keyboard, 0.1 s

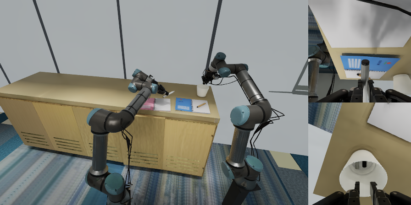R 479 575 1295, -10 91 41, -97 0 -24, 22. L 113 600 1126, 83 55 -9, 11 0 99, 12. Camera 719, 0 52 85, 100 -1 0

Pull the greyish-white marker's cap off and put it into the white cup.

R> x1 L> x12
